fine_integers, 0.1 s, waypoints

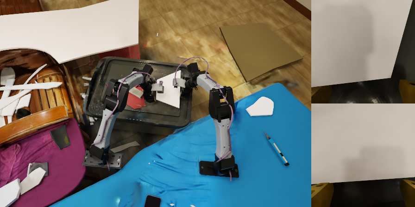R 493 -112 45, 20 36 -91, 98 -3 20, 74. L 439 69 27, -3 -45 -89, -100 -1 3, 75. Camera -141 21 1029, 46 3 -89, 8 -100 1
49268,-11218,4485,-20952,-20992,-6043,7443,43915,6852,2672,19686,-19332,4301,7499

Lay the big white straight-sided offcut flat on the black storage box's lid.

46438,-10155,2674,-20261,-20323,-5141,7474,44925,7185,1308,19960,-19175,4554,7446
